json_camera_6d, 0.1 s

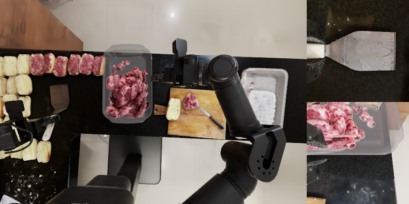R 15 -112 666, -42 -5 90, 90 1 43, 23. L -541 83 733, -3 -19 98, 99 -13 0, 28. Camera 803, 0 -5 -100
{"right": {"position": [0.015, -0.112, 0.666], "rotation": [0.026, -0.999, -0.042, 0.905, 0.006, 0.426], "gripper": 0.023}, "left": {"position": [-0.541, 0.083, 0.733], "rotation": [-0.127, -0.974, -0.187, 0.991, -0.130, 0.004], "gripper": 0.028}}

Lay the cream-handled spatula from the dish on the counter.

{"right": {"position": [0.015, -0.112, 0.666], "rotation": [0.027, -0.999, -0.042, 0.905, 0.006, 0.426], "gripper": 0.024}, "left": {"position": [-0.541, 0.082, 0.735], "rotation": [-0.129, -0.973, -0.189, 0.991, -0.132, 0.005], "gripper": 0.000}}
